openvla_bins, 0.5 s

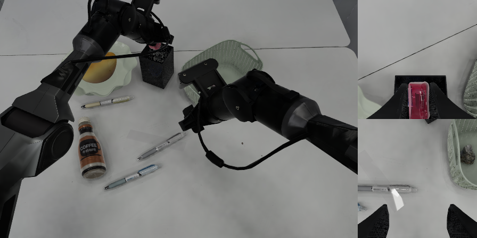R 46 -14 635, -27 10 96, 83 -47 28, 53. L -64 -215 744, 26 -10 96, 91 36 -21, 18. Camera 695, 0 -51 -86

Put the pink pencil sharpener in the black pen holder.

129 127 128 128 129 129 139 129 133 137 127 128 129 11
